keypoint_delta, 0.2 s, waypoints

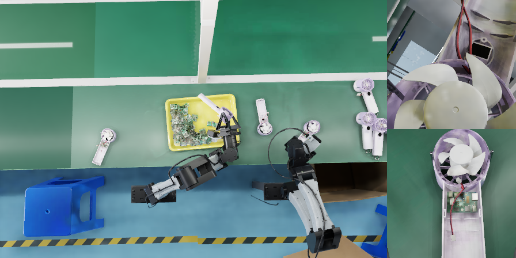R 489 1375 130, 44 69 57, 77 4 -63, 72. L 152 1342 244, -12 -7 99, -59 -79 -13, 63. Camera 1475, 0 99 14, 100 0 0

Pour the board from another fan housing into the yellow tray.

R502508495507508491500501496 L499515500507514502486497497
